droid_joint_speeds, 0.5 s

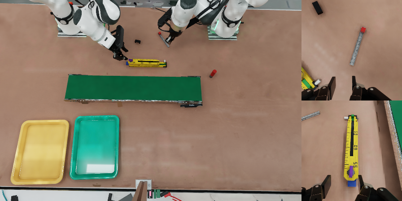R joints 45 4 13 -150 93 166 -123, 261 -126 91, 1 53 -85, 100 0 1, 54. L joints -61 -6 0 -152 -20 145 85, 173 145 117, -18 -9 -98, -76 64 8, 34. Camera 865 19 1036, -32 1 -95, -1 100 1

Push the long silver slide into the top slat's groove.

[-0.02, 0.14, -0.03, 0.09, 0.24, -0.04, -0.27, 0.39, -0.18, 0.02, -0.11, 0.01, -0.15, 0.07, 0.14, 0.61]
